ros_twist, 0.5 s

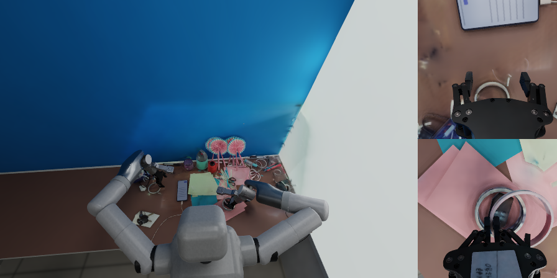R 313 -164 68, 15 29 -94, 92 -39 2, 5. L 481 270 122, -4 -30 -95, -99 11 0, 69. Camera -114 -8 1189, 67 -4 -74, -7 -100 -1

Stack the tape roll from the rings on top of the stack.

right_twist: {linear: {x: -0.020, y: 0.004, z: -0.005}, angular: {x: -0.01, y: 0.04, z: 0.02}}
right_gripper: {position: 0.000}
left_twist: {linear: {x: 0.000, y: 0.000, z: 0.000}, angular: {x: 0.00, y: 0.00, z: 0.00}}
left_gripper: {position: 0.070}
